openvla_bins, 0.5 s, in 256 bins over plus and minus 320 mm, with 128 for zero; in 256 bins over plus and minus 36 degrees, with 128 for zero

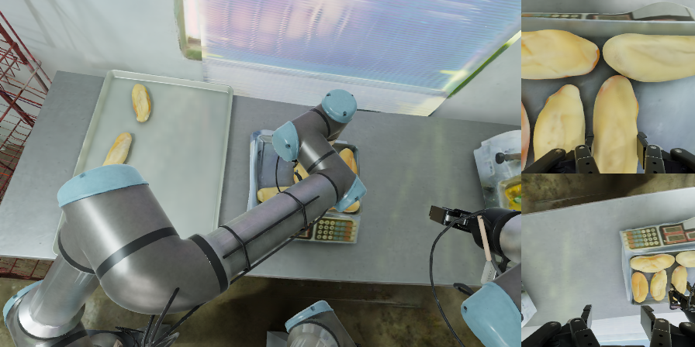R 382 84 625, -2 -6 100, -97 -22 -3, 61. L 132 -28 943, -13 39 91, -99 -8 -11, 50. Camera 972, 13 -39 -91

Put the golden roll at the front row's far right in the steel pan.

128 128 128 128 128 128 177 129 129 129 128 128 128 145
